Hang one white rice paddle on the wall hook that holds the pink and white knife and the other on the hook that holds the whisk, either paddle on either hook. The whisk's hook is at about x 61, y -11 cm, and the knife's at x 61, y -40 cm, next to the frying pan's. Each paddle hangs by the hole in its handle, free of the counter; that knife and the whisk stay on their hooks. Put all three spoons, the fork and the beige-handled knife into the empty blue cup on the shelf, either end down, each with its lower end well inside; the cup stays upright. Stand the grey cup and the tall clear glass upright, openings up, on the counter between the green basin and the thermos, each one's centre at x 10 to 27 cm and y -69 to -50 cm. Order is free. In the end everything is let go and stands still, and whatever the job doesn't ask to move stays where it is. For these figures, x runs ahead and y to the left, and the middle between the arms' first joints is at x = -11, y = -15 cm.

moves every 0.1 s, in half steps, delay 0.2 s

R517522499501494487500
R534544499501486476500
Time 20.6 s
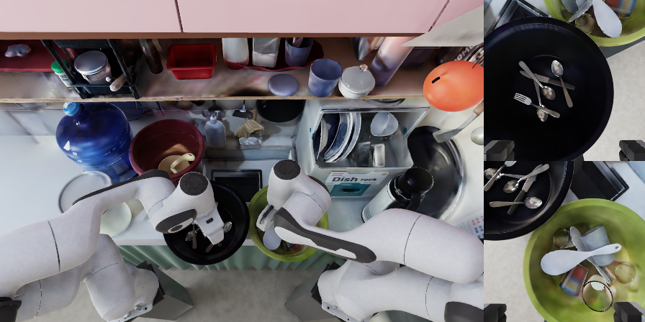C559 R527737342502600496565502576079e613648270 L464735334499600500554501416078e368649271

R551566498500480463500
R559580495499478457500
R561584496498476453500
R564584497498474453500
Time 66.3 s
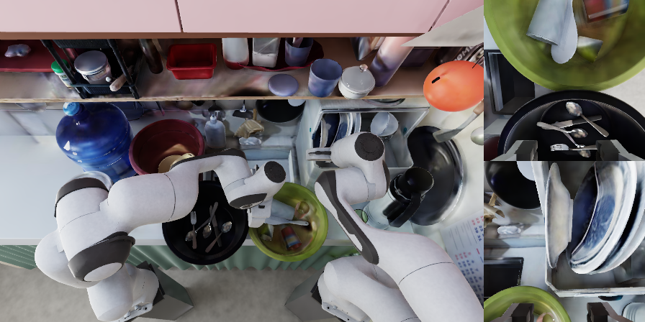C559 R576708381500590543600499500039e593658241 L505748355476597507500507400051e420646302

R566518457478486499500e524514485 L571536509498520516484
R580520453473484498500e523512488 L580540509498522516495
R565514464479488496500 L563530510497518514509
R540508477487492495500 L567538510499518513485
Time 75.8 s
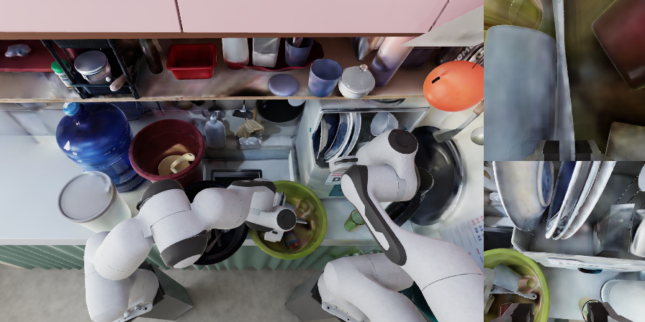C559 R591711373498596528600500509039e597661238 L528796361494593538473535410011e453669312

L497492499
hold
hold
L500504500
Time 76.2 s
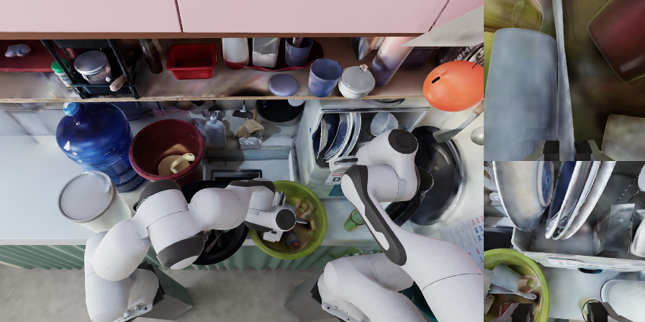C559 R591711373498596528600500509039e597661238 L528794361495592538472535411011e452667311

L500504500
L502504499
L503504501
L503504501
L503504501
L503504501
L503504501
L494506502491502504500
L487510505482504510500
L489510505484504509500
L492506508489502505500
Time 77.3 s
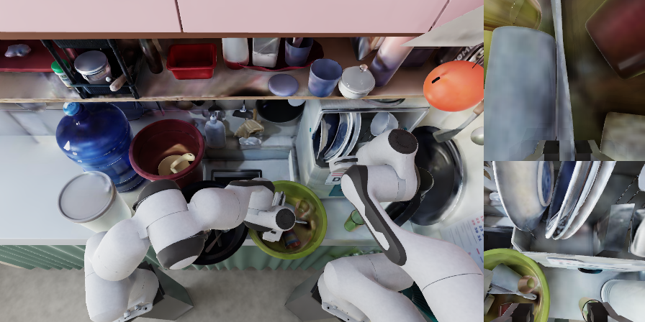C559 R591711373498596528600500509039e597661238 L527795360493593535470532410011e452667311

L501502506494502502500
L503502503
L504502500
L504502500
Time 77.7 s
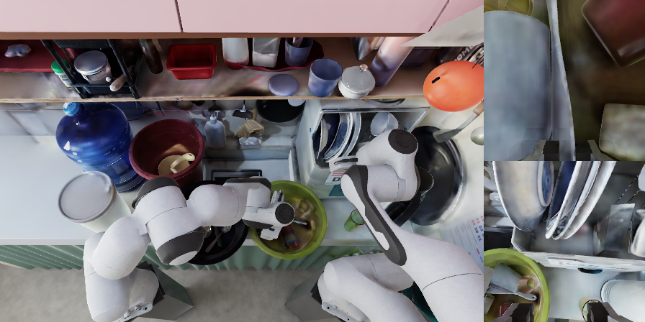C559 R591711373498596528600500509039e597661238 L525795361492594532469528409011e451667313

L505500502
L504500505
L504500505
L503502503
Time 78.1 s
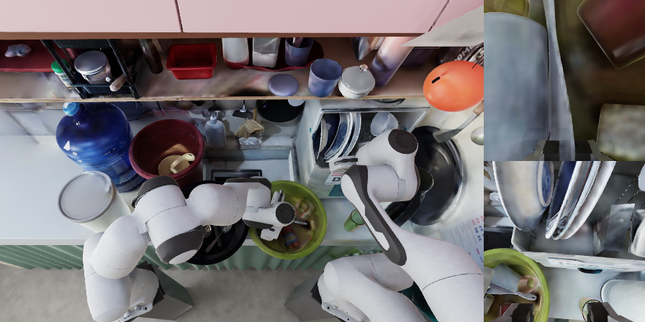C559 R591711373498596528600500509039e597661238 L526795361491595531468527409011e451667314

L503502501500500500495
L502502499500500500495
L499502498500500500495
L498504494500500500495
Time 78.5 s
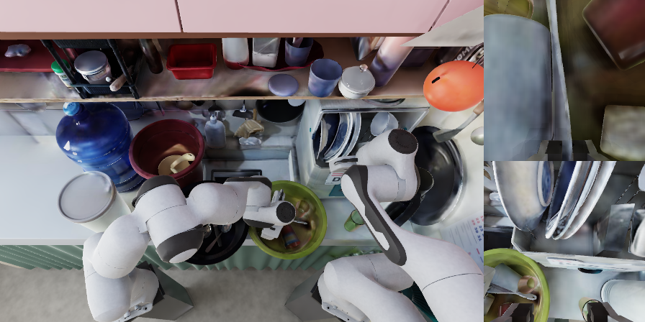C559 R591711373498596528600500509039e597661238 L526795362492595531469527409006e451668314

L495506493498500501495
L494494492496500502506
L495480489494500502500
L495466487490500502500
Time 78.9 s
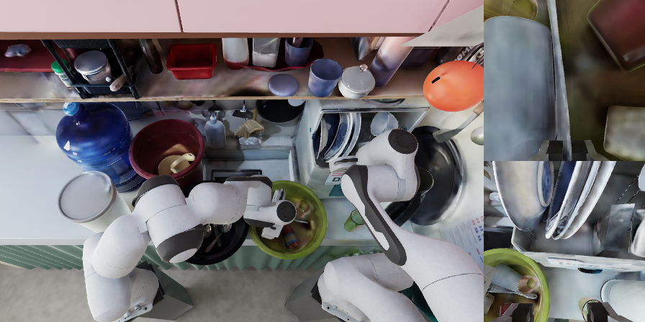C559 R591711373498596528600500509039e597661238 L527795362492595531469527409006e451667314

L491452484490500502500
L489436483488500503506
L488422488486500504500
L487406490484500503500
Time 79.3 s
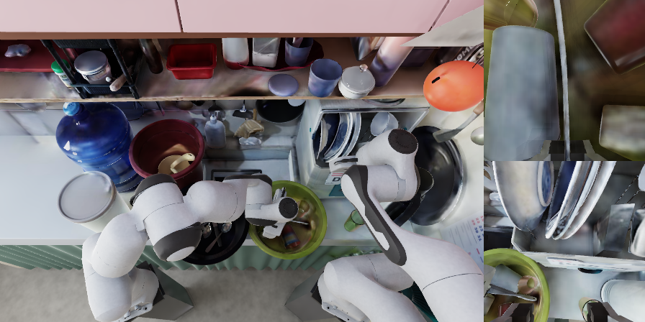C559 R591711373498596528600500509039e597661238 L527791361490596526469522408003e449666315

L488396492484500503500
L487390495486500502500
L487386495486502502500
L487406495488502503500
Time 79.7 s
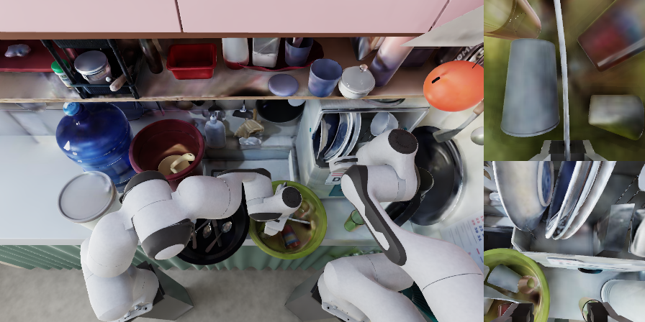C559 R591711373498596528600500509039e597661238 L527779360488598517469513406003e443661314

L482408499483494496500
L479408502477484492500
L480428504482486493500
L474434511479480487500
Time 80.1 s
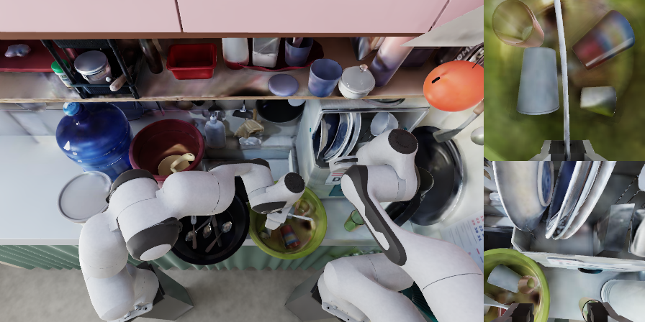C559 R591711373498596528600500509039e597661238 L527765359489599507471504404003e437656313

L472442512478474483500
L470450511472466479500
L465452515471464478500
L462456514473462477500
